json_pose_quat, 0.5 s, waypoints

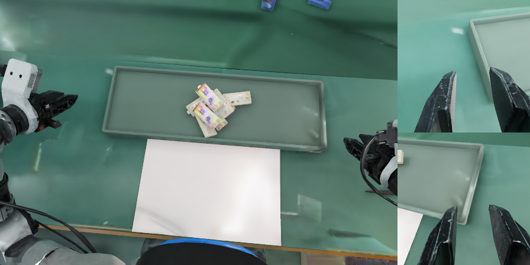R 286 -260 109, 71 32 -63, 28 -95 -16, 28. L 310 302 113, 70 -30 -65, -25 -95 17, 28. Camera 100 17 637, 30 3 -95, 11 -99 0
{"right": {"position": [0.286, -0.260, 0.109], "rotation": [0.133, -0.899, -0.094, -0.407], "gripper": 0.028}, "left": {"position": [0.310, 0.302, 0.113], "rotation": [0.129, 0.906, -0.080, 0.396], "gripper": 0.028}}

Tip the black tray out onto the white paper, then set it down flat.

{"right": {"position": [0.381, -0.239, 0.059], "rotation": [0.141, -0.954, -0.048, -0.260], "gripper": 0.027}, "left": {"position": [0.371, 0.250, 0.058], "rotation": [0.132, 0.965, -0.017, 0.225], "gripper": 0.027}}
